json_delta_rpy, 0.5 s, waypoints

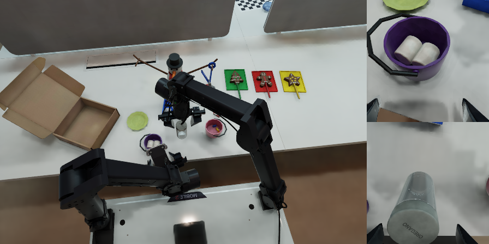R 297 -18 97, -1 0 -100, 0 -100 0, 68. L 191 80 46, 78 22 -59, 28 -96 2, 76. Camera -101 5 824, 49 -3 -87, -11 -99 -2

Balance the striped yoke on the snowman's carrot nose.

{"right": {"position": {"x": 0.3, "y": -2.8, "z": 13.5}, "rotation": {"roll": 0.4, "pitch": 0.2, "yaw": -0.8}, "grip": 0.78}, "left": {"position": {"x": -0.4, "y": 3.8, "z": 0.9}, "rotation": {"roll": 1.2, "pitch": -0.4, "yaw": -0.1}}}
